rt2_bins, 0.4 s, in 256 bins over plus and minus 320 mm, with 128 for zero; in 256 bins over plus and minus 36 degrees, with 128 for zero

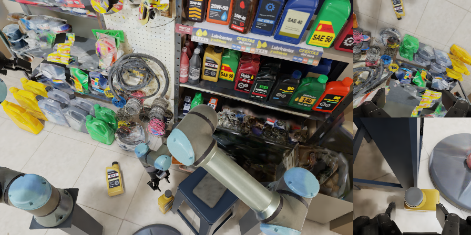R 194 36 294, -29 -31 -91, -72 69 0, 65. L 372 532 1026, 49 -2 -87, -1 100 -3, 87. Camera -293 -24 1635, 59 -2 -81, -3 -100 0

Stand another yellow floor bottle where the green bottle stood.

0 117 116 101 128 128 132 64 128 128 128 128 128 128 0
